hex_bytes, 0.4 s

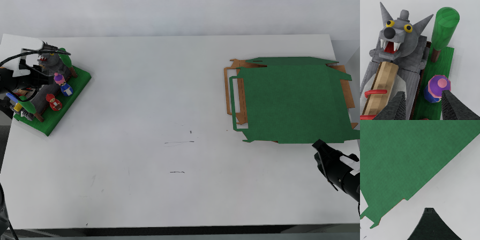R 296 674 221, -11 76 64, 66 53 -53, 0. L -367 689 449, 14 78 61, 98 -2 -19, 31. Camera 850, -1 91 42, 100 1 0

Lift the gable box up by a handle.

800800800800800800FFF7B3A4583C83E7FA7E7AC0
